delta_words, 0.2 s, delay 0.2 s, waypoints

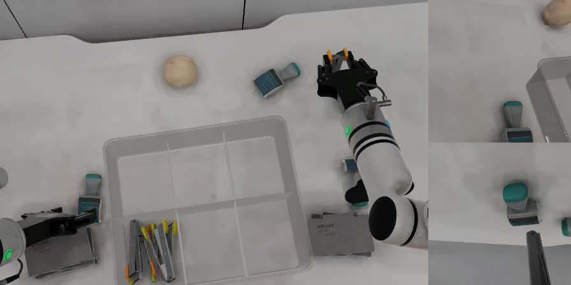R 194 819 409, -8 48 87, -99 8 -13, 29. L -214 860 175, 38 83 40, 92 -37 -10, 54. Camera 939, 0 95 32, 100 0 0

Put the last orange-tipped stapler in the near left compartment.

R left 70 away 40 tipnear 2 ccw 13 tipright 2 close 18 L right 0 tipaway 0 open 1
